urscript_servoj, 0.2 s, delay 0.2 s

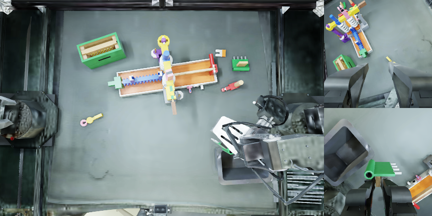R joints 10 -14 23 0 80 137, -54 -185 182, 0 -2 -100, 58 82 -1, 8. L joints -4 -63 32 3 77 20, 11 308 320, 0 -68 -73, -92 28 -27, 32. Camera -5 -7 717, 7 1 -100, 1 -100 0
servoj([0.1690, -0.2415, 0.4007, -0.0034, 1.3973, 2.3834]) # right
rq_move(224) # right
servoj([-0.0670, -1.1007, 0.5556, 0.0521, 1.3495, 0.3412]) # left
rq_move(128) # left

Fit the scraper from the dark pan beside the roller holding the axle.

servoj([-0.0002, -0.1532, 0.2965, 0.0014, 1.3946, 2.5420]) # right
rq_move(255) # right
rq_move(127) # left
